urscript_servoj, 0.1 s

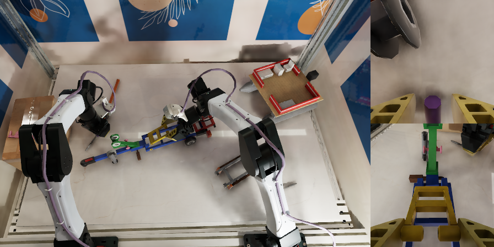R joints 26 137 109 -47 -63 -72, 379 47 94, -29 85 -43, 95 31 -2, 47. L joints 2 126 94 -56 1 33, 421 315 12, 4 -2 -100, -50 -87 0, 31. Camera -37 -10 905, 48 -1 -88, -2 -100 0
servoj([0.4487, 2.3850, 1.9042, -0.8253, -1.0950, -1.2551]) # right
rq_move(126) # right
servoj([0.0316, 2.2018, 1.6425, -0.9705, 0.0201, 0.5703]) # left
rq_move(169) # left

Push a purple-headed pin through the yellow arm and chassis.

rq_move(248) # right
servoj([0.0308, 2.2003, 1.6541, -0.9896, 0.0192, 0.5686]) # left
rq_move(255) # left
